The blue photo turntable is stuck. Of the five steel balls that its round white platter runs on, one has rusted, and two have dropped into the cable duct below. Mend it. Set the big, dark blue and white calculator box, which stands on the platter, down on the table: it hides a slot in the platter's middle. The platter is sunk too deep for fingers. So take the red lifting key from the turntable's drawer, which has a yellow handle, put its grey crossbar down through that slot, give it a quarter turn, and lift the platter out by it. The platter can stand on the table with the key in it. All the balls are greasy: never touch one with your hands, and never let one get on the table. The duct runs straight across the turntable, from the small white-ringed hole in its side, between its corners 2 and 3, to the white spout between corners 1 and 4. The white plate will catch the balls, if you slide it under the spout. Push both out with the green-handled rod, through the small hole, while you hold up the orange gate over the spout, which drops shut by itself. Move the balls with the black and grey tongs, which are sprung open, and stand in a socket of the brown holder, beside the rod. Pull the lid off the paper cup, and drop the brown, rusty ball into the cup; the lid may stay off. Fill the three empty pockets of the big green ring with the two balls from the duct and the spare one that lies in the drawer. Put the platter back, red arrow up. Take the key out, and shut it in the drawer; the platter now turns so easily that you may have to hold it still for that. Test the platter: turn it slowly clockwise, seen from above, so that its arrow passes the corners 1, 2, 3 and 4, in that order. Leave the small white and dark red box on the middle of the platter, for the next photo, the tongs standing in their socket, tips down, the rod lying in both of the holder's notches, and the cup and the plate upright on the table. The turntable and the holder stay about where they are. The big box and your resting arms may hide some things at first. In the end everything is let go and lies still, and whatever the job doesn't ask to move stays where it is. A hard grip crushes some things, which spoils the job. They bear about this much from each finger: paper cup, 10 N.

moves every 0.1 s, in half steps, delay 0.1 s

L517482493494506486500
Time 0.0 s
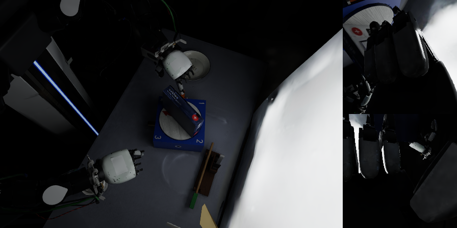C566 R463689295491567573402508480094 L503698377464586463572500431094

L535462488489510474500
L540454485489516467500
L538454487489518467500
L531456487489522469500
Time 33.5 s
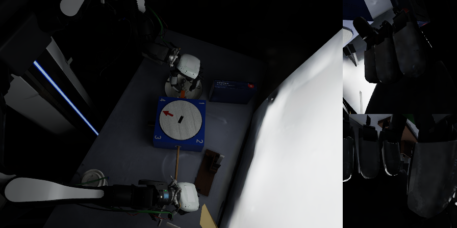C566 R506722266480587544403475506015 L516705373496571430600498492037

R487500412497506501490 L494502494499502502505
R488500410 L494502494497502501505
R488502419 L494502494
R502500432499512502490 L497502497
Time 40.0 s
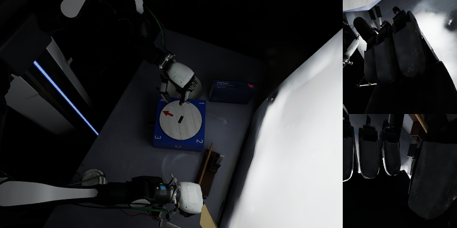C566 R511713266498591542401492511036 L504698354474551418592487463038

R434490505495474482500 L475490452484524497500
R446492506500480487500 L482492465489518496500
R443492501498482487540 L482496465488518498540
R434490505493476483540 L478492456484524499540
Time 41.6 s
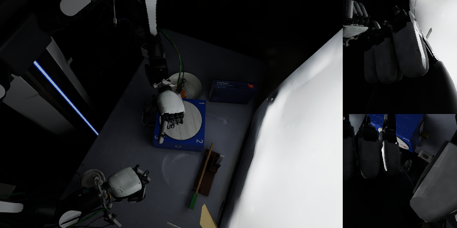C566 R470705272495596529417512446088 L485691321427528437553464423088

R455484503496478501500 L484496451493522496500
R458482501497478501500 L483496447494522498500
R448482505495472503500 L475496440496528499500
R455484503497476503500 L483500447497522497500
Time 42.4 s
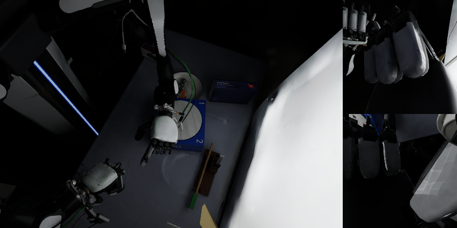C566 R451700275482597519442505419088 L475691302410525465524462411088

R451484508499472504500 L471526439505524506500
R456486507499474504500 L475526444505522504500
R456486507501476504500 L470534447508520507500
R451488508499474504500 L468542448513520510500
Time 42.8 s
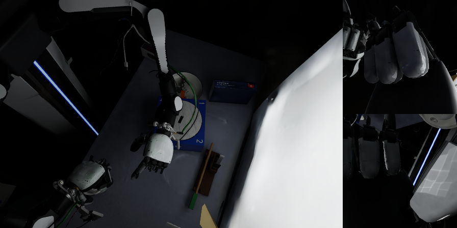C566 R442699276476596514457502410088 L469696293404522481510467406088

R455490509501476504500 L472542454512516508500
R453492510500476506500 L470546455515514507500
R448494513500472506500 L464546460520516510500
R455494511500474506500 L471544464517512507500
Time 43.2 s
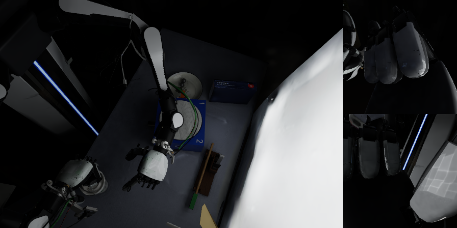C566 R433697278470595508474500403088 L463704286401516496501478402088

R470504509501480504500 L468542463517510505500
R483512507501482503500 L466540468519510506500
R487516507501484504500 L470540470518508503500
R490514505501488504500 L480524477512504502500
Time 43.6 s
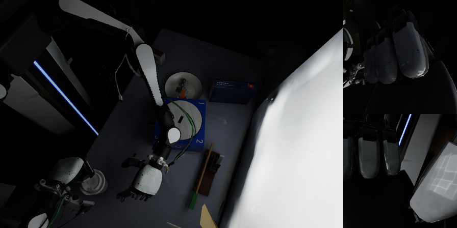C566 R427698280467594504488500401088 L457713280401511504495492400088

R499506502 L479514485506502500500
L477512493504502501500
L476510495
L480510496504502501500
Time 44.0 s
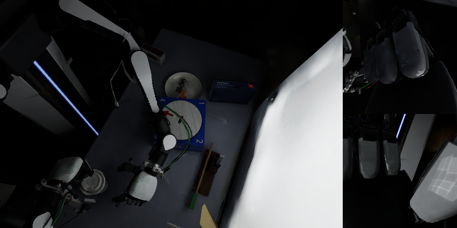C566 R426699280465594503492500400088 L453715278401510507492496400088

L482508498
L482508497
L484506497502500501500
L484508497
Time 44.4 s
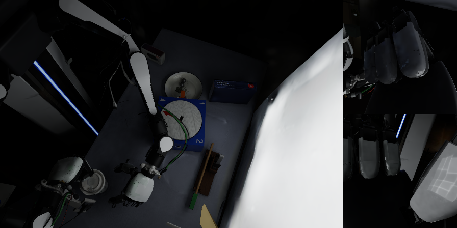C566 R426699280465594503492500400088 L450717277401509508492498400088

L485504500502502501500
L490502499
L496500499
hold
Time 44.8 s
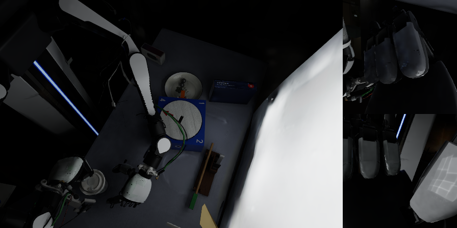C566 R426699280465594503492500400088 L448718277401509509491499400088

hold
hold
L480502502
L461504503
R513510500 L446504506
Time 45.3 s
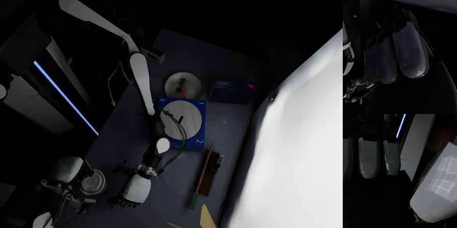C566 R426699280465594503492500400088 L447718277401510508492500400088

R521522498 L443504509
R519520500 L460500507
R517520499 L469500505
R517518499 L476502503
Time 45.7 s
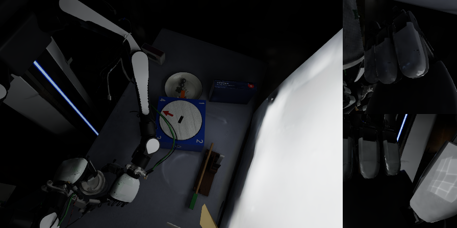C566 R429702280465594503492500400088 L437719278401509510490499400088

R517518499 L475502505
R513514500 L475502505
R513512500 L487500502502500501495
R511512497 L496500501502498501495
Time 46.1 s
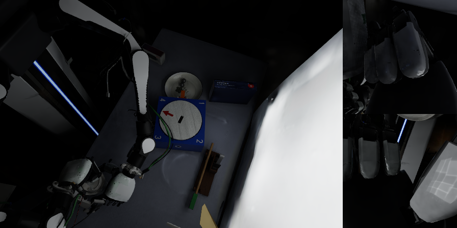C566 R431705280465594503492500400088 L433719278401509509491499400088

R513512498 L500500500500498500490
R513512498 L502498501500500500490
R513512500 L500498500500500500490
R509510499 L500500500500500500490
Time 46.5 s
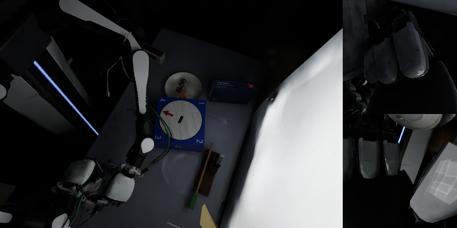C566 R433707279465594503492500400089 L433719278401509509491500400081

R504506499500500500495 L502500501500500500490
R502502501500500500495 L502500501500500500490
R501502503500500500490 L500500500500500500490
R501502503500500500490 L500500500500500500490
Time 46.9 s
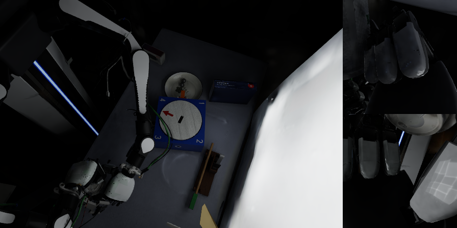C566 R434708279465594502492499400088 L433719279401509509491500400071

R501500504500500500490 L500500500500500500495
R501500504500500500490 L500500500500500500495
R499500502500500500495 L500500500500500500495
R499500502500500500495 L500500500500500500505
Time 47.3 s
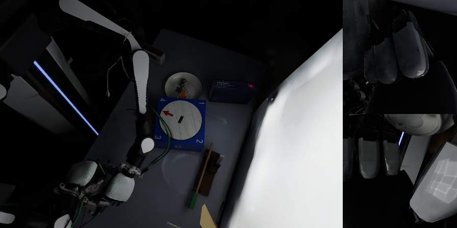C566 R434708278465594502491499400085 L433719279401509509491500400071

R499500502500500500495
R499500502500500500505
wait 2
R499492502
R499486502
R500478500
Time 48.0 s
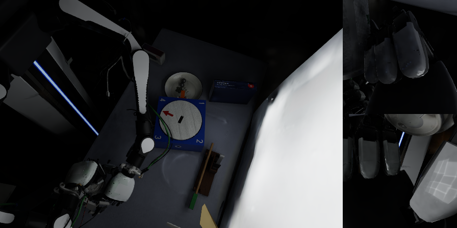C566 R434708278465594502491498400085 L433719279401509509491500400071

R500472500
R502458501 L503502499
R501448503 L504510501
R503458503506500495500 L505516504
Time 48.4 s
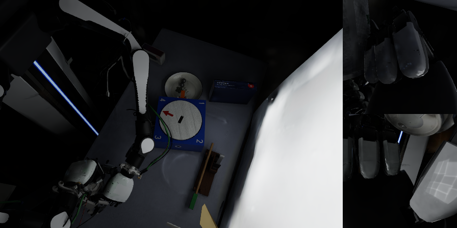C566 R434704278463593498492495400085 L432716278401505510490498400071

R505472506508500494500 L508526507504498493500
R504484508508502496500 L508528509504498493500
R499496497 L497494501
R498500493 L496494501
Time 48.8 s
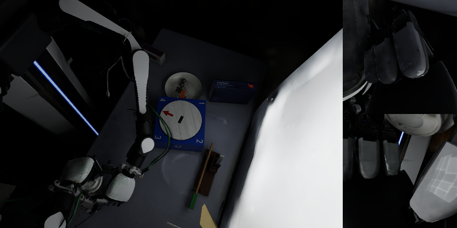C566 R434699280465593503492500400085 L433719278401508508492500400071

R500498494 L496494501
R500498494 L496494501
R499500496 L496494501
L498496499
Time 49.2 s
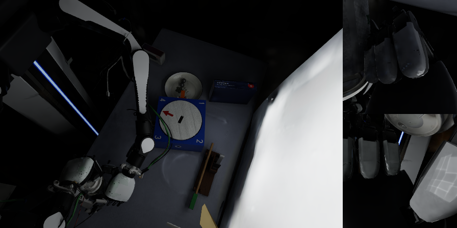C566 R434699279465594502492500400085 L433719278401509508492500400071

L498496499
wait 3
L501498498499500502528
L501498498499500502528
L499498497501500503520
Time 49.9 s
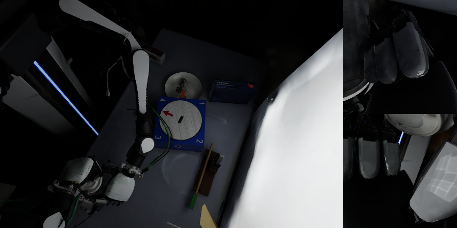C566 R434699279465594502492500400085 L433720279401509509491500400076

L499492496499498502512
L499492496499500502508
L499494497499500502506
L501496498500500500505
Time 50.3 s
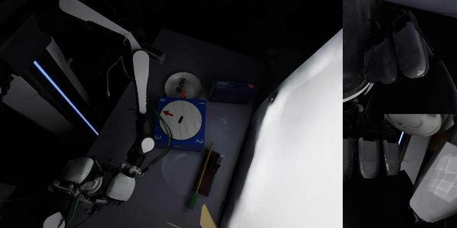C566 R434699279465594502492500400085 L433720279401509508492501400087

hold
hold
L528494496
L558492495
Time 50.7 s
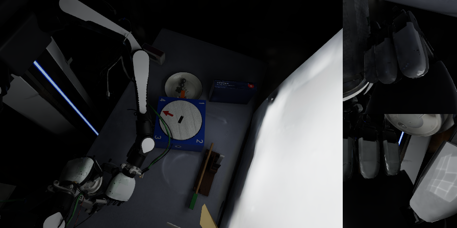C566 R434699279465594502492500400085 L433720279401508509491501400088

L559494493
R494500471500510506500 L563494499497498489500
R487500441500522513500 L563494511498502480500
R487502435498522512500 L552492514499504483500
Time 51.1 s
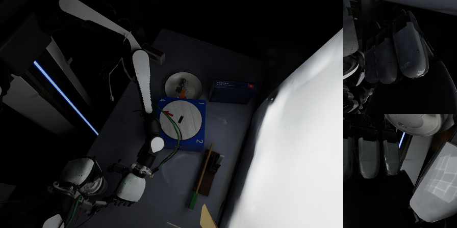C566 R434699278464593506488502401085 L444719279401513509491501400088

R489504427495522511500 L541490515498502479500
R494504425495524511500 L531494522498502472500
R493506429492520512500 L519494525497504476500
R506520435493518510500 L515490526497504476500
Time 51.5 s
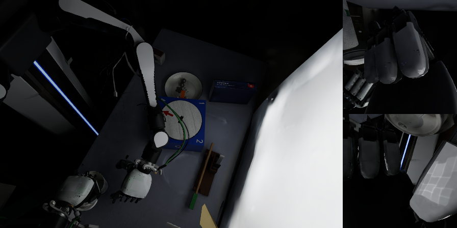C566 R432699264458590510472497404085 L451717282405528511489501401088

R520530441496520507500 L517494526498504474500
R520538443496518507500 L515492526497504476500
R525552460496514501500 L517492526495504475500
R532564477497514497500 L516492528494504473500
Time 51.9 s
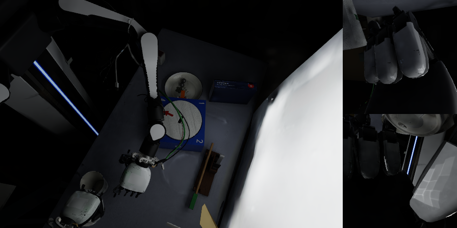C566 R436703253457590513460494409085 L454717286411544513486501401088

R531570489497514497500 L514492528496502474500
R533572496500514494500 L514492528493502475495
R536570499500514492500 L512492529493502475495
R534568500500514492500 L512494529493502475490
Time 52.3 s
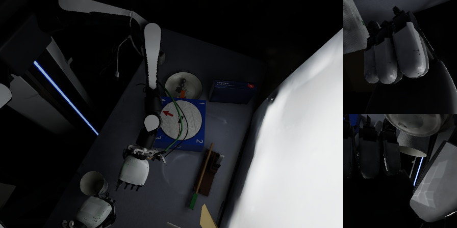C566 R444715251465592516450496414085 L457716291422561513484500401088

R524574503502510494500 L515494534490500472490
R517580505503508497500 L515492538489500467490
R507562504 L509494532494498479490
R500548506 L508498536493498477490
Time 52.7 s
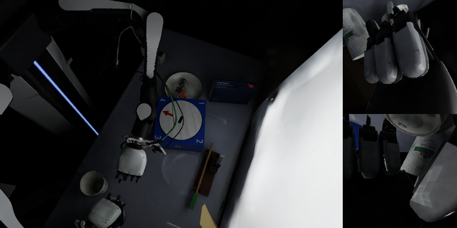C566 R449727250470594519443499418085 L461714297436576509483497402077

R498538506 L514502544491496468490
R500524500501500498514 L513504559492494464490
R499512502500500500514 L512504562493492462490
R497506503502500501509 L514504563497492461490
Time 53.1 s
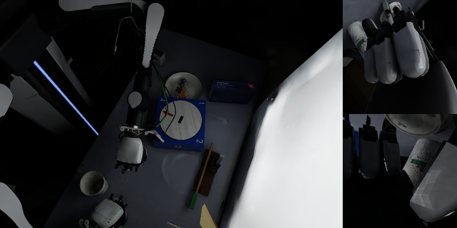C566 R449732250471594519443499418086 L465715304455589502484494401064

R498504506502500501505 L511506564500490466490
R498504506502498501505 L511506566500492466490
R498504506 L515506567499494462492
R499504504 L517506568499494462495
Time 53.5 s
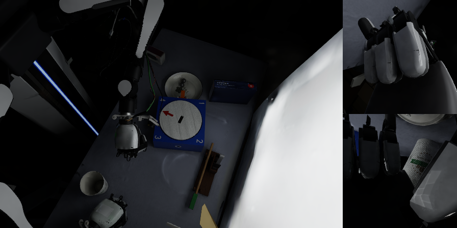C566 R449733250471594519443499418088 L468716316480598499488496401052

R499504504 L517506568499496462500
R499504504 L518506569499496462500
L518506569497498461500
L511504545499498477500
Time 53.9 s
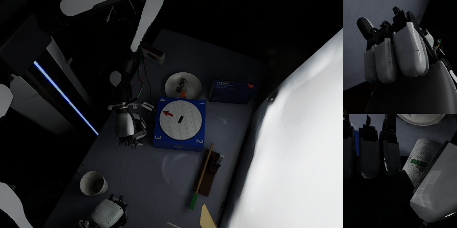C566 R449733250471594519443499418088 L473717328508600497489498401049

L510506543502498482500
L513502540498498479500
L514504542499498477500
L507506531502498486500
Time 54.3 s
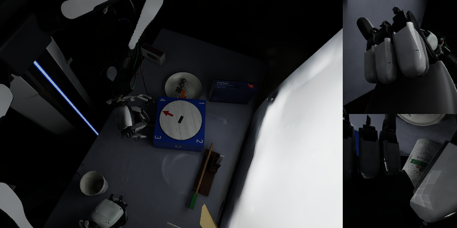C566 R449733250471594519443499418088 L475718336524597496489499401049

L506508521501498490500
L505512516499500491500
L505514516499500491500
L505514516
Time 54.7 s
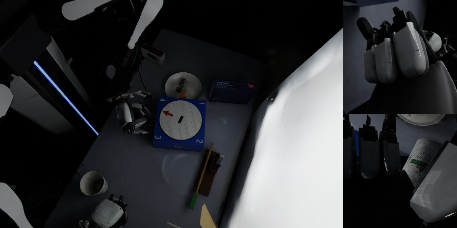C566 R449733250471594519443499418088 L477719340532595496490500401049

L504512514502500494500
L505510512500500492500
L505512512500498494500
L503510509
